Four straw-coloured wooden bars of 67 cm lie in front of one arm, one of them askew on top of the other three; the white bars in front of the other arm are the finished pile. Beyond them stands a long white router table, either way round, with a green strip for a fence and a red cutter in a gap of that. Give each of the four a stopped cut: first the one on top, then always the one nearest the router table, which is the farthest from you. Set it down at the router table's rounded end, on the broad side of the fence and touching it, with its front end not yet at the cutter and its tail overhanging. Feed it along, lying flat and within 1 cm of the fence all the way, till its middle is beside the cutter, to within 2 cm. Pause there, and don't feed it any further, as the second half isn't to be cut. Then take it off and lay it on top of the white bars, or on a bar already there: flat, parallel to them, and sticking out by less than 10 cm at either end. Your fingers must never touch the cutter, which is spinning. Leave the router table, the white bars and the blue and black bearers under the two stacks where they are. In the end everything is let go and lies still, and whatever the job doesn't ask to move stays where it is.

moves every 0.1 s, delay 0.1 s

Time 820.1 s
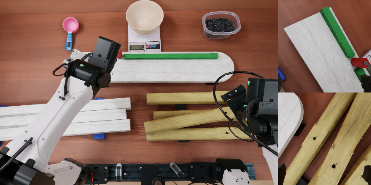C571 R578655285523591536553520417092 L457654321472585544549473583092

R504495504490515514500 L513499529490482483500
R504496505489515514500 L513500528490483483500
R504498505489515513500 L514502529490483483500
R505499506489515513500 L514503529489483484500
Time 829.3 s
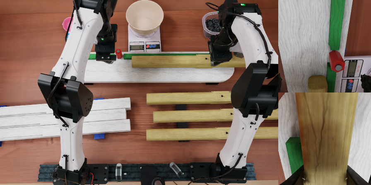C571 R566675339501600491501491400043 L467659341500600503501497600092

R442489515507502507490
R442490515508502507490
R443488515508502507490
R444489514507502507490
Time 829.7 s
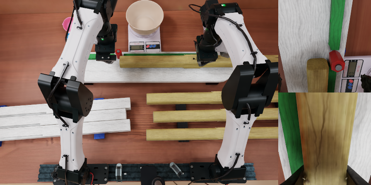C571 R553675339503600492501492400043 L467659341500600503501497600092

R443489514507502508490
R443488514507502508490
R443488514507502508490
R442487514507502508490
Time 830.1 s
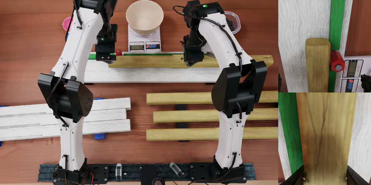C571 R541675339504600492501492400043 L467659341500600503501497600092

R442487513507502509490
R442488513508502509490
R454486513508502509490
R457486513507502509490
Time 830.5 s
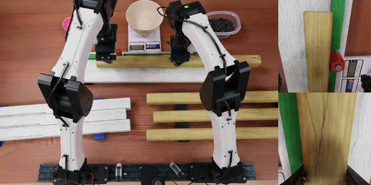C571 R530676339505600492501492400043 L467659341500600503501497600092

R459485513507502509490
R460485513507502509490
R464486513508502509490
R466487513508502509490
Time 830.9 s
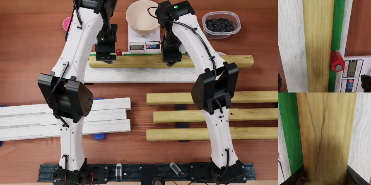C571 R523676339505600491501491400043 L467659341500600503501497600092

R469487512508502509490
R470487513508502509490
R470485512508502509490
R470484512508502509490
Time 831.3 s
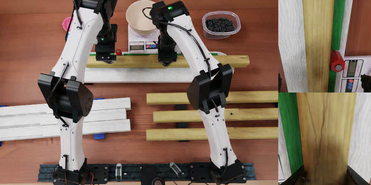C571 R520676339505600491501491400043 L467659341500600503501497600092

R471485512508502509490
R472485513508502509490
R476485512508502509490
R478483513508502509490
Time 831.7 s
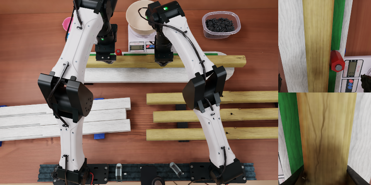C571 R517676339505600491501491400043 L467659341500600503501497600092

R479482513508502509490
R479480513508502509490
R500500500500500500490
hold
R499499499
R498498499
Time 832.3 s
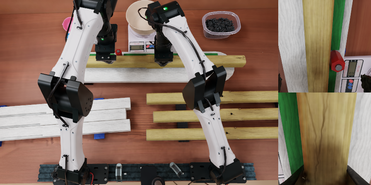C571 R517676339505600492501492400043 L467659341500600503501497600092

R498498499
R498498499
R498498499
R498499499
R498499499
R498499499
R498498499
R498498499
R498499499
R498499499500500501526 L500500500500500500477
R498498499500500501526 L500500500500500500477
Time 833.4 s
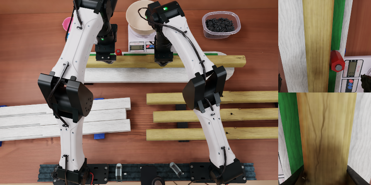C571 R517676339505599491501491400050 L467659341500600503501497600080

R498498499500500501519 L500500500500500500488
R498496501
R497496501
R498496501
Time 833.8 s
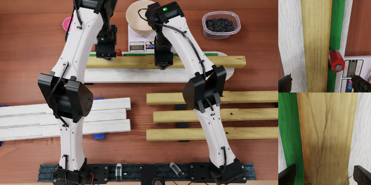C571 R518676339505599490501490400068 L467659341500600503501497600069

R498496500
R498496500
R498496500
R504488501502501504500 L494507498498501500500
R510480501504501507500 L488514496497501501500
R526471500505500510500 L483522493495501501500
R543464501505501512500 L480524492495501501500
R560471502504500511500 L485520493497502501500
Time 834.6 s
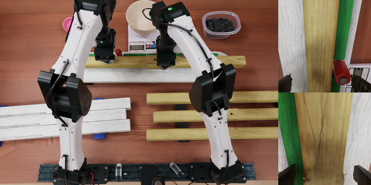C571 R526670339495600495499495400068 L463668340499600497500503600069

R566483503502499509500 L491517495
R566494501500497507500 L496512496
R565499501500496507500 L497508496
R563499501501495507500 L497503496
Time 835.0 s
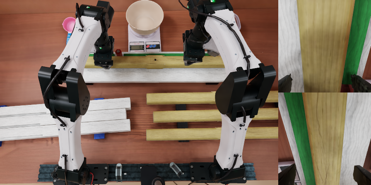C571 R549669339488599495496494400068 L462677339498600494501506600069

R562497502502495507500 L497501497
R545505502503495505500 L497495497
R528515501502494504500 L497495497
R511519498501495502500 L497494497
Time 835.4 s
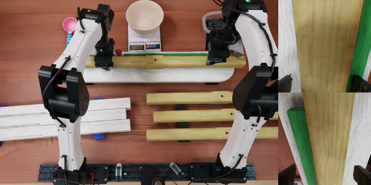C571 R564671340484599496497496400068 L462678339499600496501504600069

R503516498501496502500 L497494497
R501508498 L497495497
L497494497
R501497500 L497494497
